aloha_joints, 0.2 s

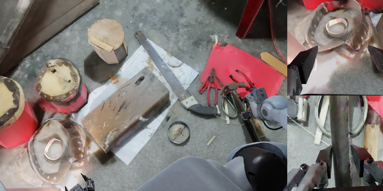R joints -125 26 41 92 79 -25 7, 136 -555 89, 19 -5 -98, -27 -96 0, 30. L joints 87 -41 16 -118 -43 -5 -55, 309 212 197, 79 7 -60, 9 -100 0, 74. Camera 88 35 1452, 27 -19 -95, -57 -82 0
[1.514, -0.717, 0.287, -2.052, -0.752, -0.090, -0.963, 0.73, -2.179, 0.452, 0.708, 1.608, 1.384, -0.428, 0.118, 0.29]

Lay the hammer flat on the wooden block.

[1.514, -0.717, 0.287, -2.052, -0.752, -0.090, -0.963, 0.74, -2.180, 0.452, 0.711, 1.609, 1.385, -0.426, 0.117, 0.00]
